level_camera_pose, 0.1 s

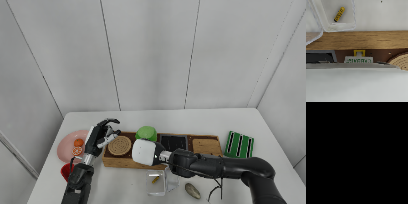R -36 705 439, 2 94 35, -100 -1 8, 65, tips -63 109 176, -56 197 166, -41 122 106, -58 127 97, -85 124 93. L -143 567 473, 94 -31 14, -23 -29 93, 28, tips -5 129 185, -6 177 180, 5 124 115, 24 129 113, 45 130 116. Camera 834, -1 68 74, 100 1 0
R491676360502594535400499508065t500500500i500500500m500500500r500500500l500500500 L464642368594469514477471593028t500500500i500500500m500500500r500500500l500500500

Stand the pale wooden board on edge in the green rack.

R498667361496594533402490517050t501506500i501493501 L464642368594469514477471593034t500501500i500499500
